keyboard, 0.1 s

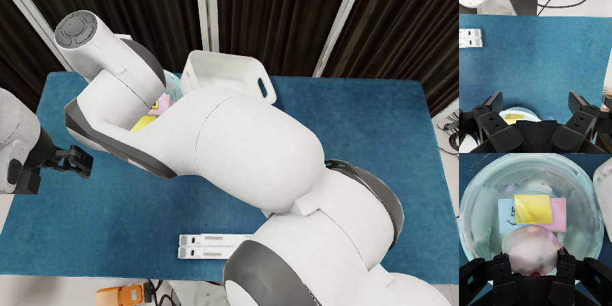R -227 701 420, 0 98 19, 100 0 -2, 47. L -305 566 195, 0 100 0, -100 0 1, 85. Camera 859, 1 92 38, 100 -1 0

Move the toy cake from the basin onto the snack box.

R> d8 r1 s3 x40
